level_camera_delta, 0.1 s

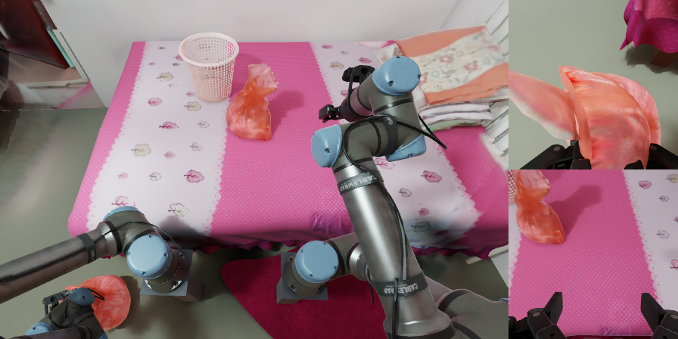R 278 559 560, 0 87 50, 100 2 -4, 88. L -719 1237 123, -22 88 41, 92 5 39, 24. Camera 1527, 2 83 55, 100 -3 0

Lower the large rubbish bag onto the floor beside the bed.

L501503501500500500476
